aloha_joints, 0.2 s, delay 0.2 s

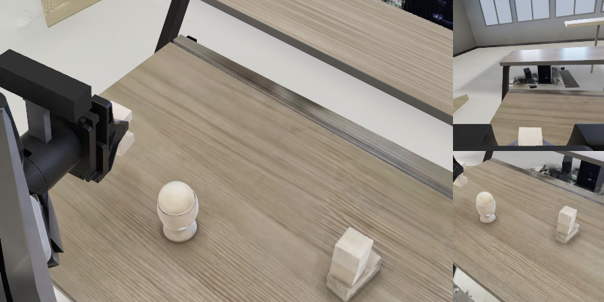R joints 62 82 21 51 47 14, 261 249 106, 96 26 -11, 25 -96 -11, 26. Camera -12 -177 593, 50 45 -74, 66 -75 0
[1.090, 1.429, 0.365, 0.895, 0.817, 0.236, 0.35]

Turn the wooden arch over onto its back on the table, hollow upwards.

[1.115, 1.557, 0.349, 0.970, 0.845, 0.225, 0.21]
